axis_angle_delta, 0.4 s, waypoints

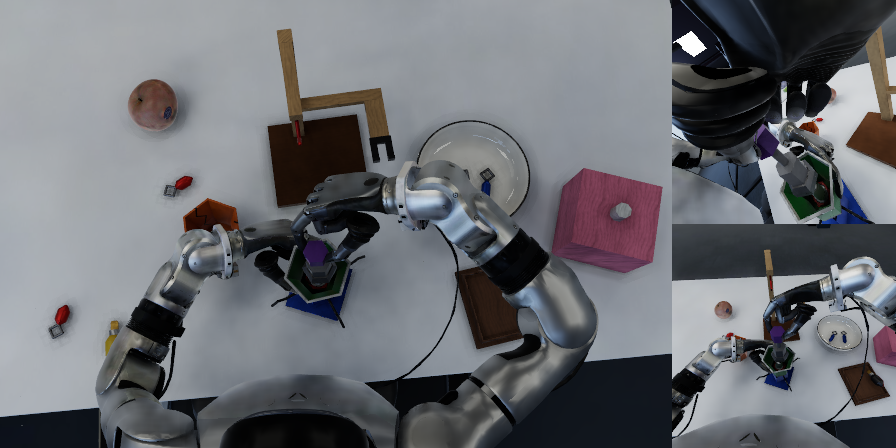R 225 -18 249, -61 33 -72, -48 -88 1, 25, tips -12 -77 136, -11 -115 134, 0 -77 86, 15 -79 83, 27 -83 74. L 225 -5 90, -63 -60 -50, 68 -73 1, 53, tips -4 66 135, -6 132 132, 6 81 79, 21 84 75, 35 84 71. Camera 69 -38 956, 26 0 -97, -1 -100 0

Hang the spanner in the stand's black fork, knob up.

right position: 4.4 -3.7 3.0; rotation: -0.12 -0.17 -0.98 16.3; gripper: 1.5; index: 0.0 0.0 0.0
left gripper: 4.3; thumb: 0.0 0.0 0.0; index: 0.0 0.0 0.0; middle: 0.0 0.0 0.0; ring: 0.0 0.0 0.0
